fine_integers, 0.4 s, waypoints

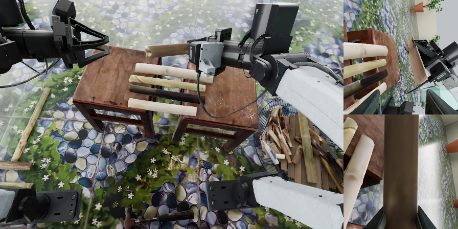R 364 -139 372, 54 74 -39, 57 1 82, 26. L 348 81 396, 21 -95 -22, -15 -26 95, 43. Camera 29 -47 714, 39 -8 -92, -6 -100 6
36421,-13882,37153,13290,21702,16806,2575,34842,8080,39627,18046,133,3045,4350

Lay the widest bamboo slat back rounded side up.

39162,-14434,33761,19184,21882,13625,1512,33620,10838,39546,19080,745,4623,4408
